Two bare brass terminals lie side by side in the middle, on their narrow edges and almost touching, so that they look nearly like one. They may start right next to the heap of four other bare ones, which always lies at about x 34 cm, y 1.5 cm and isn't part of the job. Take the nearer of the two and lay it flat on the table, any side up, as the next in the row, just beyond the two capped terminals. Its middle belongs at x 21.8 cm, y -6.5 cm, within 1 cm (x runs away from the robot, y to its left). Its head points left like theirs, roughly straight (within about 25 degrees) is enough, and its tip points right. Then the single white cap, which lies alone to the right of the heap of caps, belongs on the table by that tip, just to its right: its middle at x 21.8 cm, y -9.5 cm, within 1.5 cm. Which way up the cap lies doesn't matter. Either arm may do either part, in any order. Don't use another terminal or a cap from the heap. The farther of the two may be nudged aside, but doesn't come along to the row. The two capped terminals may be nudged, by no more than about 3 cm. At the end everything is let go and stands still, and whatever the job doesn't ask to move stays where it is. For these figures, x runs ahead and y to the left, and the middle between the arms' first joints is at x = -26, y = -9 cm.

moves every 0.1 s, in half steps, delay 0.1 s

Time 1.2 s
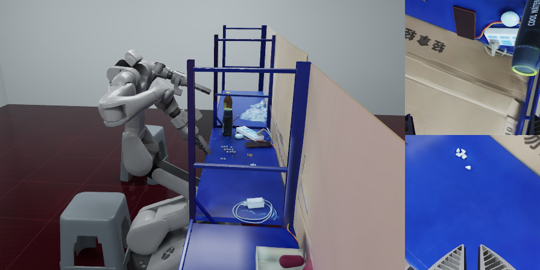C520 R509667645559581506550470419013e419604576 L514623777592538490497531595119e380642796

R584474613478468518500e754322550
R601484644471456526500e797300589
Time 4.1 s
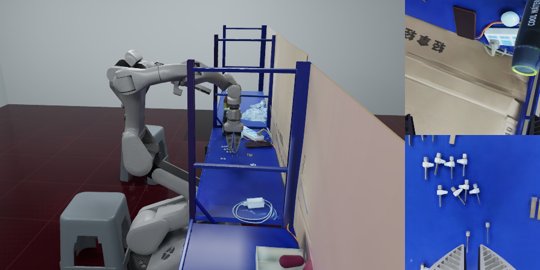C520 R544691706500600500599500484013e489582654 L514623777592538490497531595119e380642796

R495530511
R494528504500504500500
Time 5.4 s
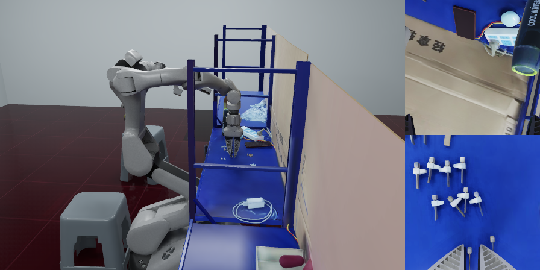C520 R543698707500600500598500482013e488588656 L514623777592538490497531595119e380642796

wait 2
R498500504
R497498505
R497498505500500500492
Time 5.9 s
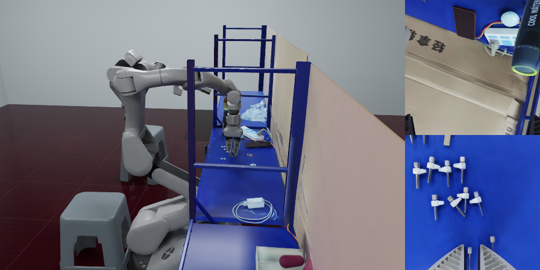C520 R543697707500600500598500482013e488588656 L514623777592538490497531595119e380642796

R498500504500500500492
hold
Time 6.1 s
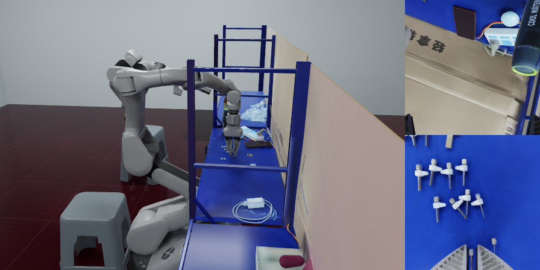C520 R543697707500600500598500482003e488588656 L514623777592538490497531595119e380642796

hold
hold
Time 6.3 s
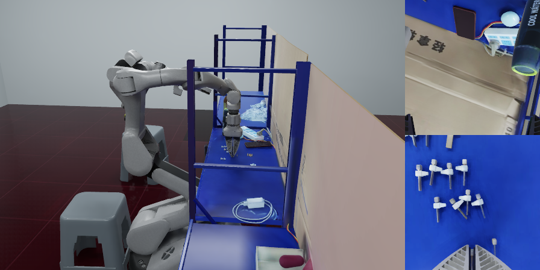C520 R543697708500600500598500482003e488588656 L514623777592538490497531595119e380642796

hold
R500490500
R500482500
R501470498
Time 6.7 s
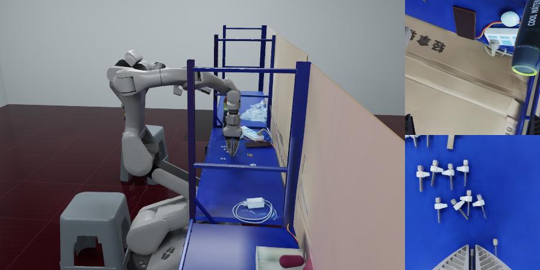C520 R543697708500600500598500482003e488587656 L514623777592538490497531595119e380642796

R504464497
R504474497
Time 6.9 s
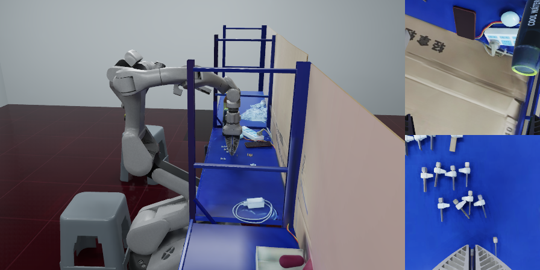C520 R543693708500600500598500482003e489585656 L514623777592538490497531595119e380642796

R504488497
R501496498
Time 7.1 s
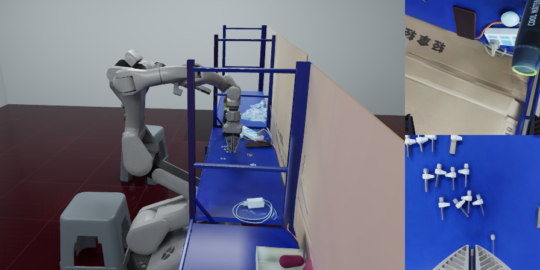C520 R543692708500600500598500482003e489584656 L514623777592538490497531595119e380642796

R501496498
R501496498
R504496497
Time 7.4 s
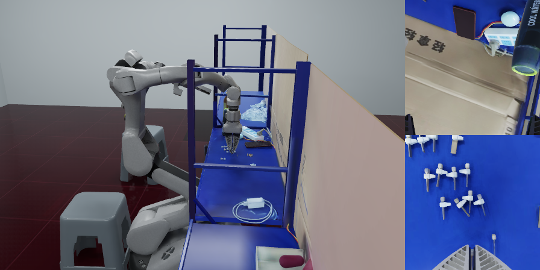C520 R543692708500600500598500482003e489584656 L514623777592538490497531595119e380642796

R503498499
hold
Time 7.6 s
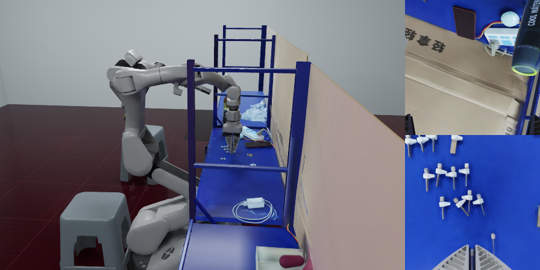C520 R543692708500600500598500482003e489584655 L514623777592538490497531595119e380642796

hold
R496498491
R491496482500496500500
R478494467499494502500
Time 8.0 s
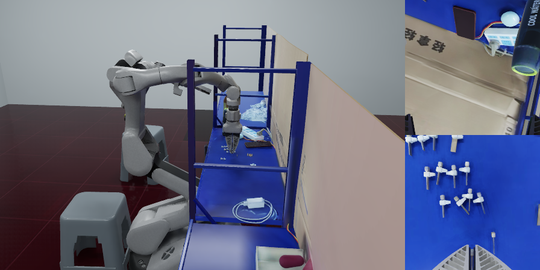C520 R542692707500600500598500482003e489583654 L514623777592538490497531595119e380642796

R470494456500492500500
R473504460500492500500
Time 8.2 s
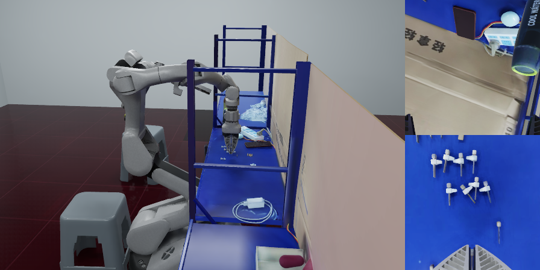C520 R540692703500600500599500485003e489581650 L514623777592538490497531595119e380642796

R480516463500494500500
R490526479
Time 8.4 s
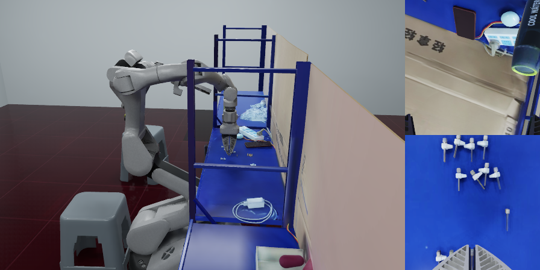C520 R537692699500600500599500488003e489579644 L514623777592538490497531595119e380642796

R495530488
R493528496
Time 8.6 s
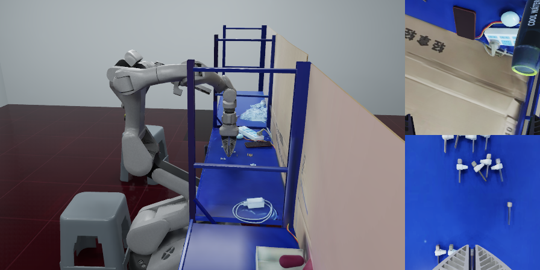C520 R537694698500600500599500488003e489580642 L514623777592538490497531595119e380642796

R495522497
R496514498
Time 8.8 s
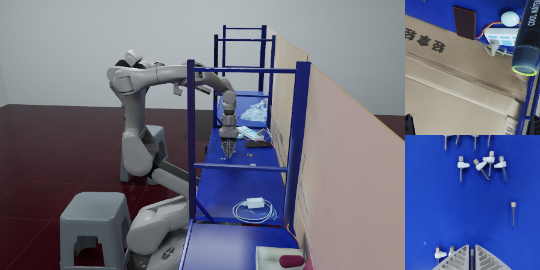C520 R536696698500600500599500488003e489581642 L514623777592538490497531595119e380642796

R499508497
R499506497500498500506
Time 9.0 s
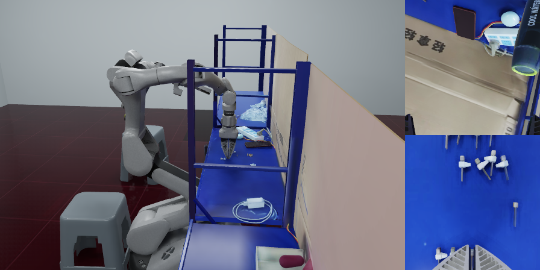C520 R536696698500600500599500488003e489581642 L514623777592538490497531595119e380642796

R499506497500498500506
R499504497500498500505
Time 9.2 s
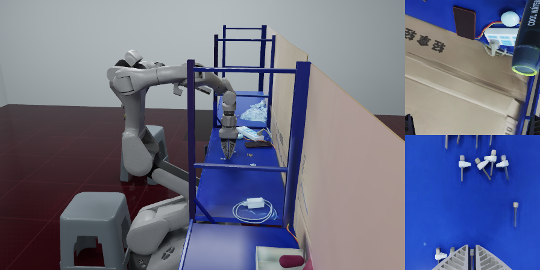C520 R536696698500600500599500488005e489581642 L514623777592538490497531595119e380642796

hold
hold
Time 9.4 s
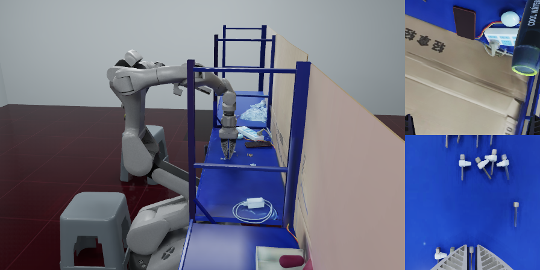C520 R536697698500600500599500489007e489581642 L514623777592538490497531595119e380642796

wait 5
R501490498
R504478497
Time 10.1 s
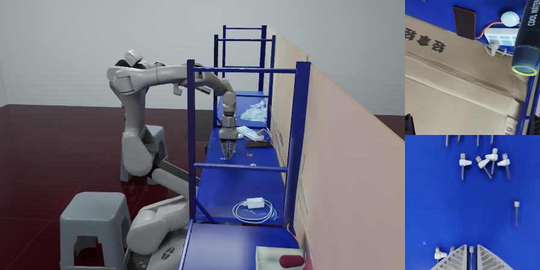C520 R536697698500600500599500489007e489581642 L514623777592538490497531595119e380642796

R523460476500492500500
R540448455500484500500
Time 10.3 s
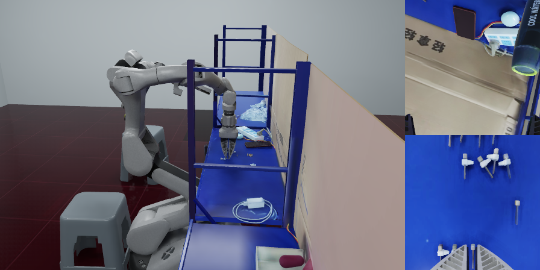C520 R537694696499600500600501491007e489579640 L514623777592538490497531595119e380642796

R562456428501472498514
R580470410501462498514
